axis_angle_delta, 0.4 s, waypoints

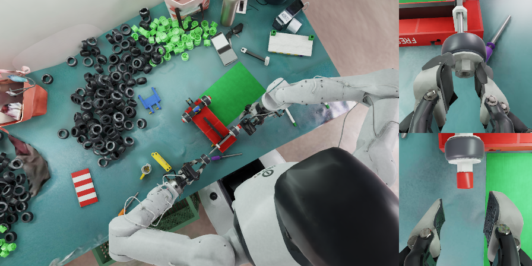R 288 -101 110, -12 52 -84, 97 23 0, 45. L 217 166 73, 20 -93 -30, -98 -20 -3, 21. Camera 296 130 1265, 4 -2 -100, -48 -88 0

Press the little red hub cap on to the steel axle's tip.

right rotation: 0.77 -0.52 -0.38 0.1; gripper: 4.4
left position: 0.6 0.3 -0.8; rotation: -0.22 0.92 0.31 1.8; gripper: 0.0
